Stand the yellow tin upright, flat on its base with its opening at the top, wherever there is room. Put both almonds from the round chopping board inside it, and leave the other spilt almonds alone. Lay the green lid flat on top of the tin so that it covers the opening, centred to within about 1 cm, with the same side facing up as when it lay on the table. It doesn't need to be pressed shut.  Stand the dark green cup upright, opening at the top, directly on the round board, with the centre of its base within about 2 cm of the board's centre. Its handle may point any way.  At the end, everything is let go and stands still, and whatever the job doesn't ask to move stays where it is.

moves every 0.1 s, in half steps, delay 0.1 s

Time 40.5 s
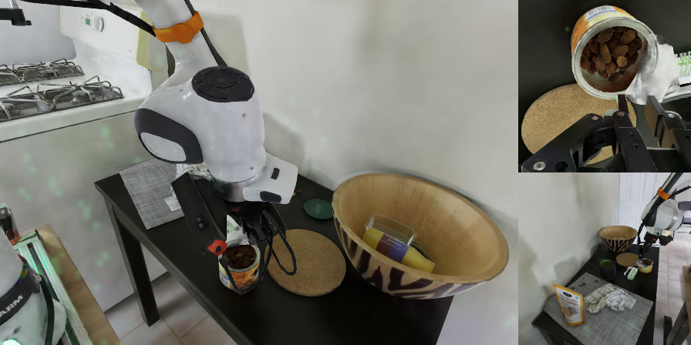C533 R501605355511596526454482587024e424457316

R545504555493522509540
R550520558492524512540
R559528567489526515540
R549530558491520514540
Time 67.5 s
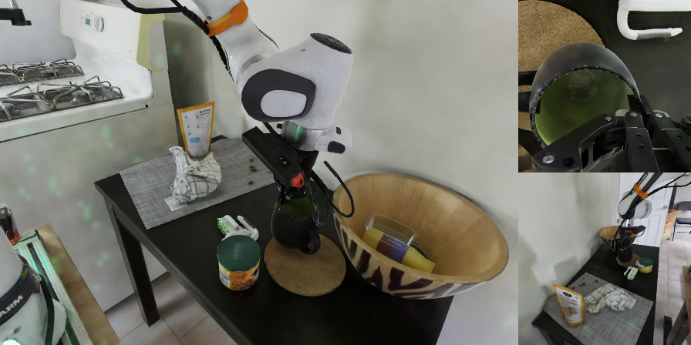C533 R519601374489598515444481581006e440464326

R511492461
R511494472502496499495
R511494479
R512494482
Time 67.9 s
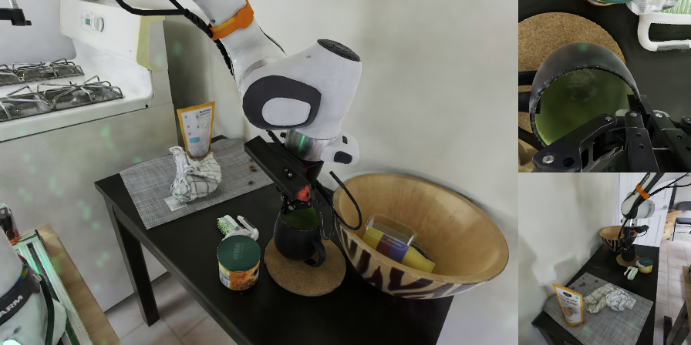C533 R520602369489598514443482580006e441464325

R515498488
R518502491
R519506493
R519506495
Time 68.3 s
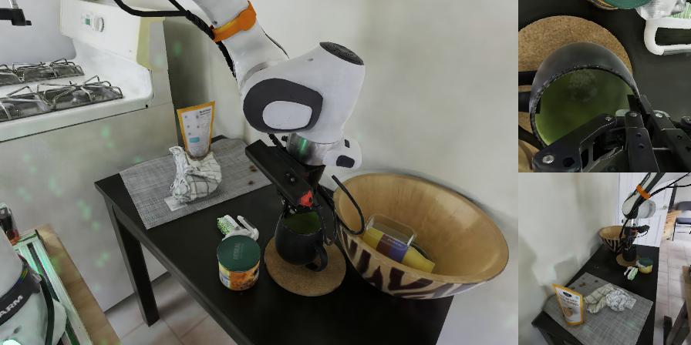C533 R520602367488598515443481580006e441464324

R518504497
R519502499
R519502499
R519502499
R519502499
R519502499
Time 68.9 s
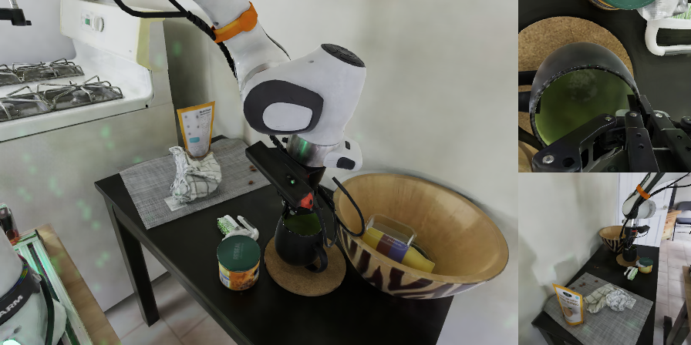C533 R520602367488598515443481580006e441464324

R517502500
R513502501
R508502503
R503502503
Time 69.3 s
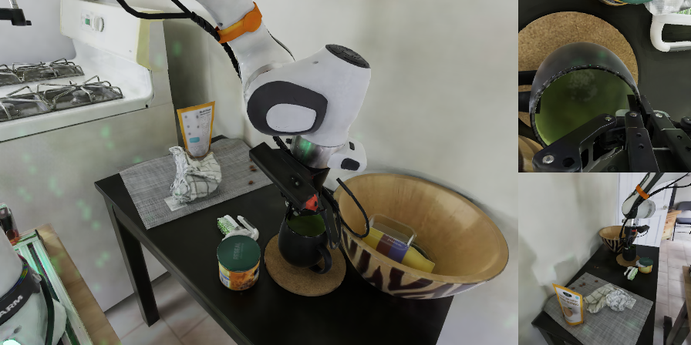C533 R522602366489598516442481579006e442464325

hold
hold
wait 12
R498502501500500500529
R498502501500500500529
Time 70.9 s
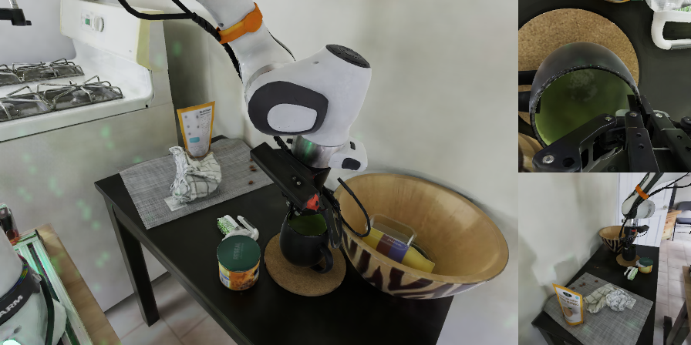C533 R523603366489598515442481579008e442464325

R498502501501500502526
R497500497501500502517
R498472494501500502508
R501446491
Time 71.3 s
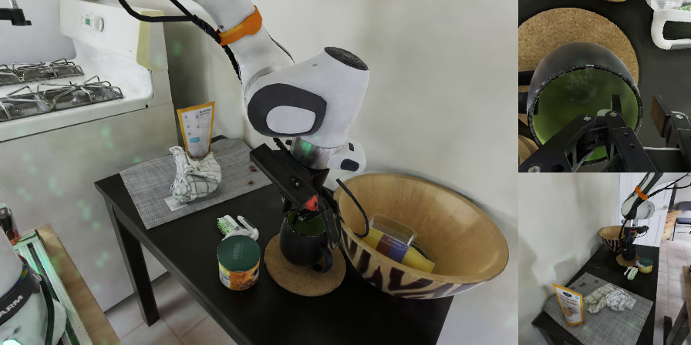C533 R522603367489598515442481579035e442464325

R486404491
R468366489
R444352490497500503540
R428350492497502503540
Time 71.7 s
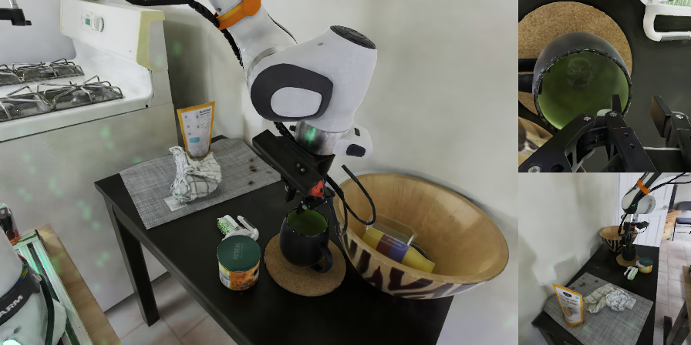C533 R523594368490598517442480579036e438462322

R435394487495502504540
R443440481494502502540
R458476476493502503534
R469496476491502504525
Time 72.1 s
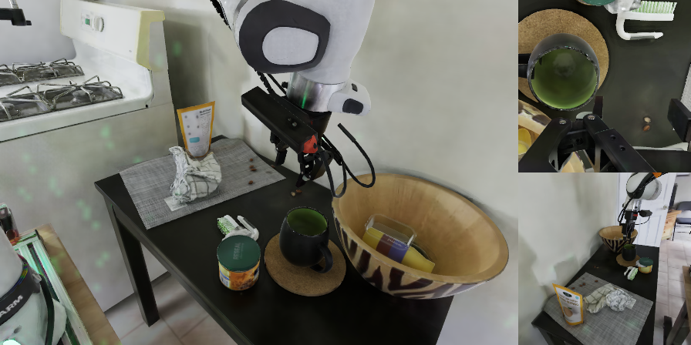C533 R518578370490598519441479578069e428458316

R474500478491502506516
R479498480493502503507
R482494486494502502500
R487492488
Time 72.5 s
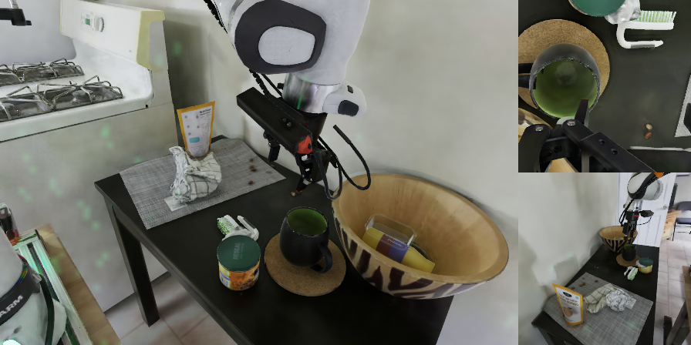C533 R516579368489598516442481579089e426457315

R491490493
R495492498
hold
hold
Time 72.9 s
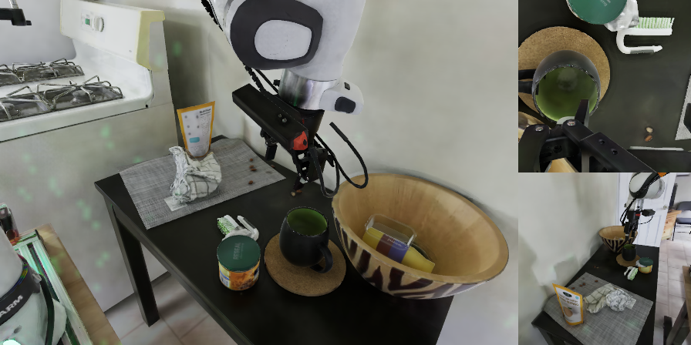C533 R514577367489598515443481580089e425457314

R503504501
R503504501
R503504501
R504504500
R504504500
R504504500
R504504500
R504504500
R503502501
R503502503
R503500503
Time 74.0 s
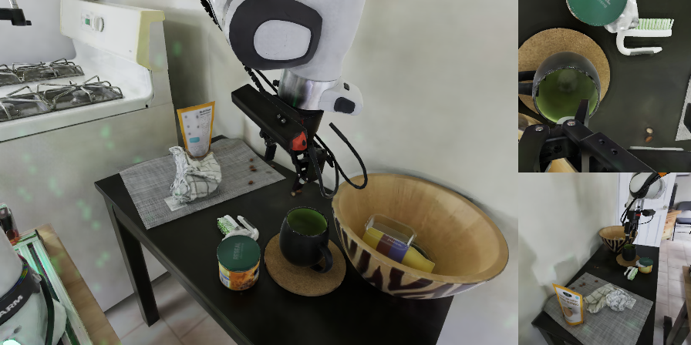C533 R514578366489598515443481580089e425457314

R505500502
R505500502
R505498502
R505498502
R505498502
R503500503
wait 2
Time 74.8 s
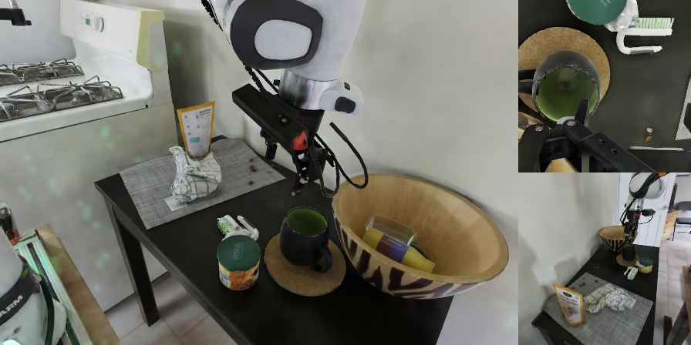C533 R515578367489598515443481580089e425457314

hold
hold
hold
hold
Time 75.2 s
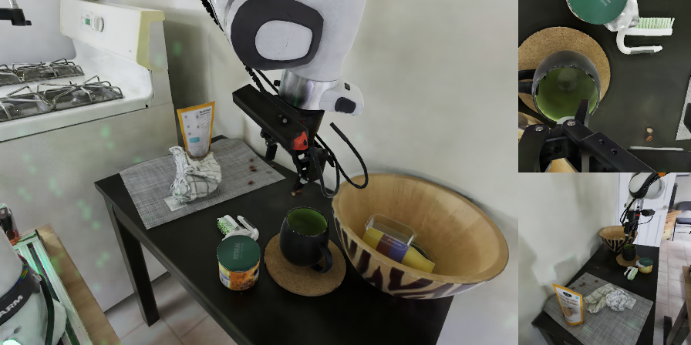C533 R515578367489598515443481580089e425457314

hold
hold
hold
hold
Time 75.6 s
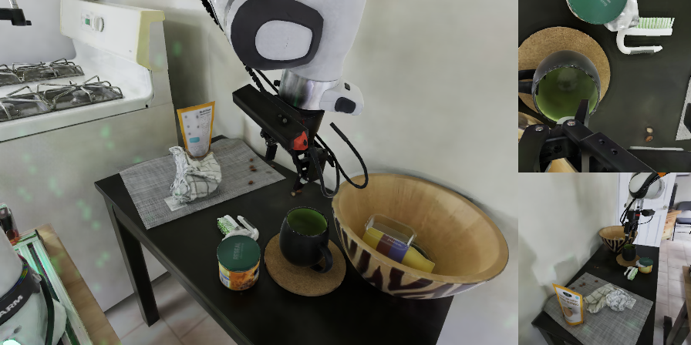C533 R515578367489598515443481580089e425457314

done
